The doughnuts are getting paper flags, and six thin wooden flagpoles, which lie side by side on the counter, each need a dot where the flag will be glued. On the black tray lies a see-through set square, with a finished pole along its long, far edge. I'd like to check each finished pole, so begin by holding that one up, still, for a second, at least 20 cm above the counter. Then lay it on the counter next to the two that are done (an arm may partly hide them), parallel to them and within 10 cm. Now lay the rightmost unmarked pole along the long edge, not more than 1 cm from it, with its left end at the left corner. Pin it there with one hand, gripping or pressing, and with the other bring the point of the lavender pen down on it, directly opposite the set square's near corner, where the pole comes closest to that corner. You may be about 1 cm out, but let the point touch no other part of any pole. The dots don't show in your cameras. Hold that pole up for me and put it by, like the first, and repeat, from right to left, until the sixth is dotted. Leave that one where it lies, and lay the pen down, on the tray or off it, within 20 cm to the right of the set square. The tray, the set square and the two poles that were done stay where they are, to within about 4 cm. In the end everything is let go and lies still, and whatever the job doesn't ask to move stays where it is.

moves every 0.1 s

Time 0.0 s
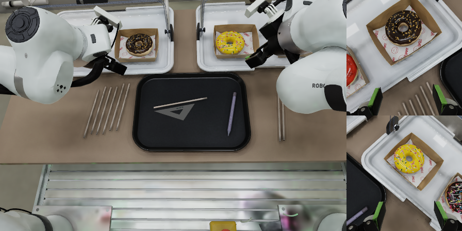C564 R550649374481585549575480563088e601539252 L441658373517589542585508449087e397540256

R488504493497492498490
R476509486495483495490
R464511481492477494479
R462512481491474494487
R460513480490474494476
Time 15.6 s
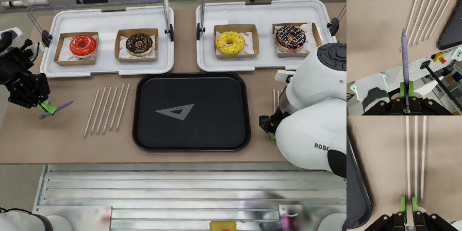C564 R560675317500600500599500486014e602543227 L407648327550573454586454520009e381541253

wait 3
R498483500
R496467501
R474461501501500500500
R453471502501501500500
R433490504502501499500
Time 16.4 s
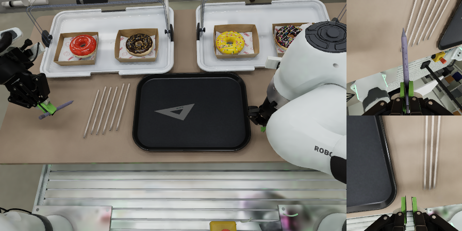C564 R546661318500600503599500485014e602544224 L407648327550573454586454520009e381541253

R430501506502501500500
R430506507503500500500
R432504507503500499500
R431502507
R430504507502501499500
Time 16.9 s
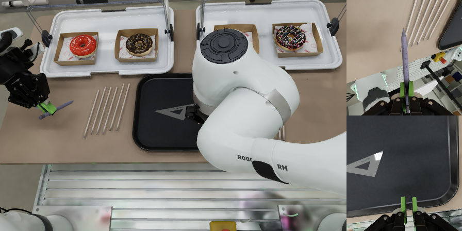C564 R509662320501600507599500485014e589541248 L407648327550573454586454520009e381541253

R430505508503501500500
R430504507503501500500
R430503506503501500500
R430503507503501499500
R429504506503500499500
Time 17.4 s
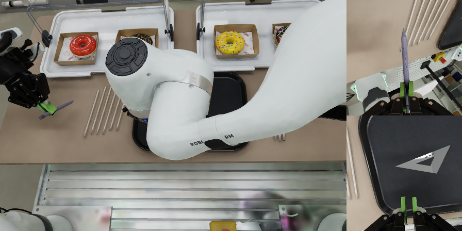C564 R473664324501599513599501484014e577550281 L407648327550573454586454520009e381541253

R430503506503500498500
R439502506503501499500
R447502505
R463502504501500499500
R475502504
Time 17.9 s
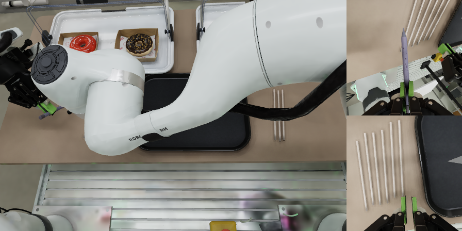C564 R446664326503599516599500483014e559566292 L407648327550573454586454520009e381541253

R488502502
R496501500
R500502500
R500502499
R500502499
R500502499
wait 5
R500512501
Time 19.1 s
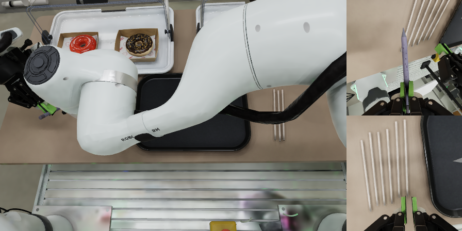C564 R444665326503599516599499484014e556569293 L407648327550573454586454520009e381541253

R499524502501499500500
R498527503
R498520502
R500509502
R500507501
